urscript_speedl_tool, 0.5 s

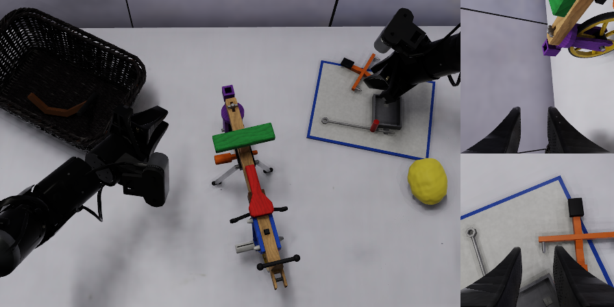R 255 852 524, -52 81 27, 56 8 83, 23. L -108 750 383, 55 32 77, -6 94 -34, 20. Camera 931, 0 92 40, 100 0 0

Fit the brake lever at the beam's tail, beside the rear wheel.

speedl(in_tool([-0.043, 0.048, -0.002, -0.03, 0.11, -0.10]), a=5) # right
rq_move(198) # right
speedl(in_tool([-0.003, -0.004, -0.011, 0.04, -0.14, 0.22]), a=5) # left
rq_move(205) # left
